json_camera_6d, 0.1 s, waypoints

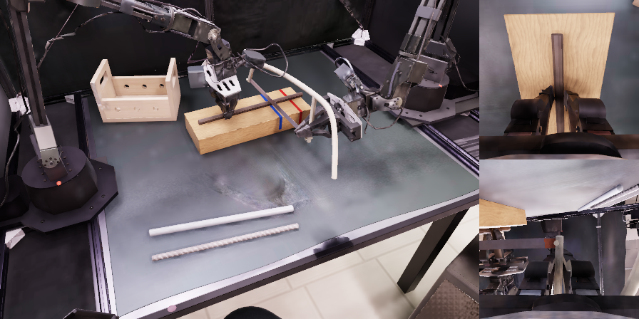R 134 -63 783, -94 31 -10, 27 57 -78, 2. L -33 -120 912, 14 69 71, -38 -63 68, 12. Camera 596, -1 -73 -68
{"right": {"position": [0.134, -0.063, 0.783], "rotation": [0.189, 0.761, 0.620, 0.269, 0.567, -0.779], "gripper": 0.002}, "left": {"position": [-0.033, -0.120, 0.912], "rotation": [-0.913, 0.369, -0.175, -0.383, -0.627, 0.678], "gripper": 0.012}}

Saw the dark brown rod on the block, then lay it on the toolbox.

{"right": {"position": [0.150, -0.034, 0.762], "rotation": [0.207, 0.744, 0.635, 0.272, 0.580, -0.768], "gripper": 0.000}, "left": {"position": [-0.033, -0.120, 0.911], "rotation": [-0.911, 0.370, -0.185, -0.391, -0.626, 0.675], "gripper": 0.000}}
